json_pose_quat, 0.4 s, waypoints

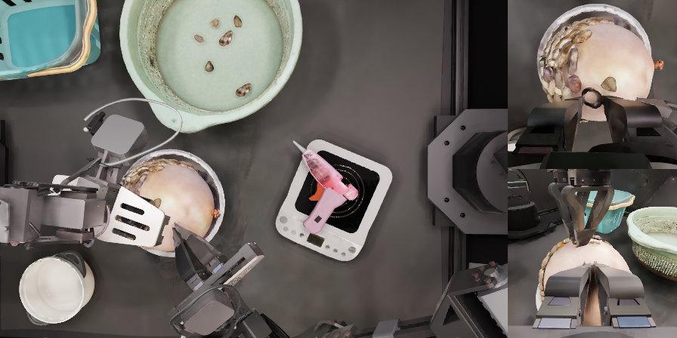R -86 20 142, 72 66 -22, 68 -74 0, 2. L -56 75 152, -9 -8 -99, -29 -95 10, 19. Camera 22 -132 689, -3 8 -100, 0 -100 -8
{"right": {"position": [-0.086, 0.020, 0.142], "rotation": [0.228, -0.728, -0.282, -0.582], "gripper": 0.002}, "left": {"position": [-0.056, 0.075, 0.152], "rotation": [0.047, 0.987, -0.147, -0.039], "gripper": 0.019}}

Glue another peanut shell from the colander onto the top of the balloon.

{"right": {"position": [-0.086, 0.020, 0.138], "rotation": [0.227, -0.727, -0.283, -0.583]}, "left": {"rotation": [0.046, 0.987, -0.147, -0.039], "gripper": 0.032}}
